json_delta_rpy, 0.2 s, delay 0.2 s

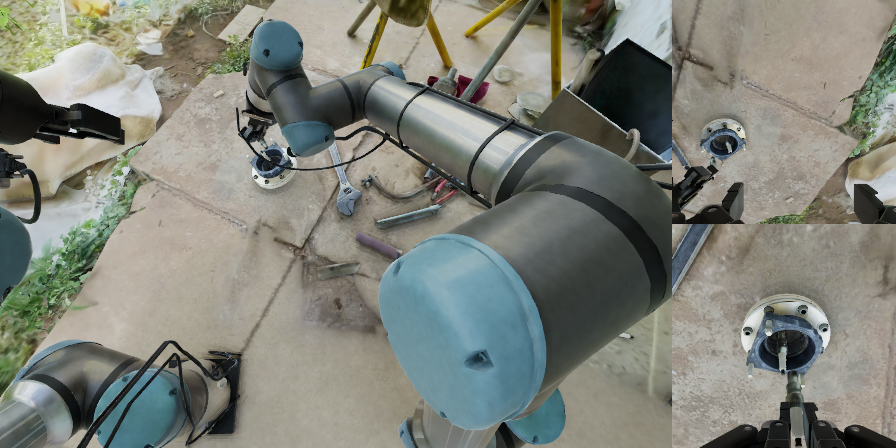R 570 178 185, 25 30 -92, -82 57 -4, 14. L 371 365 408, 44 0 -90, 1 100 0, 88. Camera 60 21 782, 41 -4 -91, -2 -100 3

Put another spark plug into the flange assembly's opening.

{"right": {"position": {"x": -0.1, "y": 0.9, "z": -5.4}, "rotation": {"roll": -0.1, "pitch": 0.1, "yaw": 0.2}, "grip": 0.00}}
